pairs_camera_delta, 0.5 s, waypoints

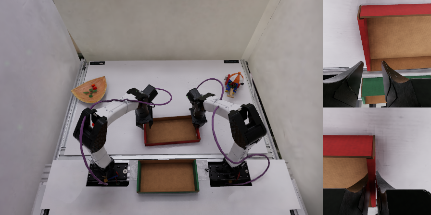R 198 108 1017, 0 42 91, 100 -7 3, 8. L -83 101 957, 7 47 88, 99 -11 -2, 36. Camera 937, -1 -51 -86

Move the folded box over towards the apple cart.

R: position x=+0 y=-11 z=-8 rotation rx=+1.2 ry=-0.8 rz=+0.0 grip=-8 | L: position x=-24 y=+42 z=-85 rotation rx=-2.5 ry=-6.2 rz=-4.8 grip=+1
